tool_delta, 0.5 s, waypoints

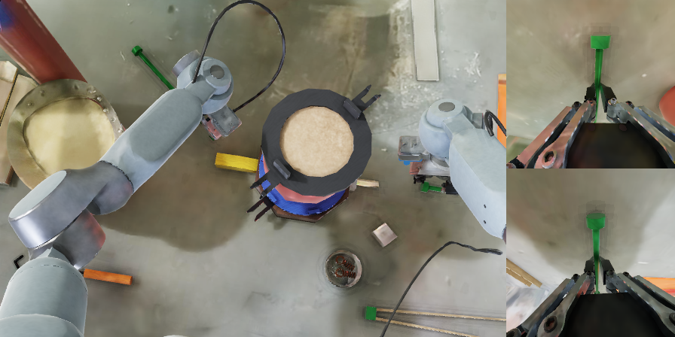R 437 1223 240, 36 92 -19, 18 13 98, 10. L -130 1226 418, -16 97 16, -74 -1 -67, 10. Camera 1247, 0 97 23, 100 0 0

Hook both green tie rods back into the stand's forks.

R513511347496559507490 L560541375524547468490
